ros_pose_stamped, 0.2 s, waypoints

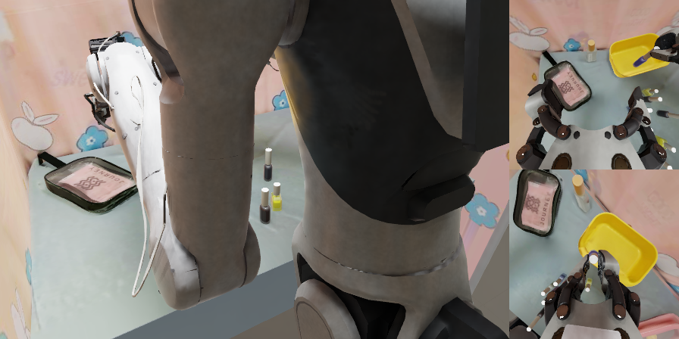R 535 80 174, 43 44 -79, 72 -69 1, 15. L 453 248 212, 80 -11 -59, -12 -99 3, 121. Camera -340 380 582, 72 -40 -57, -48 -88 1
right_pose: {position: {x: 0.5348, y: 0.0796, z: 0.1740}, orientation: {x: -0.870, y: -0.372, z: -0.300, w: 0.124}}
right_gripper: {position: 0.0148}
left_pose: {position: {x: 0.4533, y: 0.2483, z: 0.2123}, orientation: {x: 0.890, y: -0.047, z: 0.452, w: 0.040}}
left_gripper: {position: 0.1206}

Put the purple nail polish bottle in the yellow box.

right_pose: {position: {x: 0.5665, y: 0.0866, z: 0.1642}, orientation: {x: -0.878, y: -0.352, z: -0.300, w: 0.120}}
right_gripper: {position: 0.0000}
